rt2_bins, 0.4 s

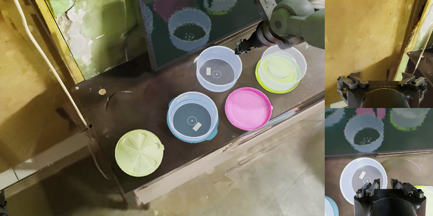R 539 -448 104, 34 6 -94, 0 -100 -6, 26. L 419 346 228, 78 -21 -58, -26 -97 0, 102. Camera 108 32 1093, 34 -17 -92, -44 -90 0

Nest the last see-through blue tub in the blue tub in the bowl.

0 128 129 119 128 128 128 189 128 128 128 128 128 128 0
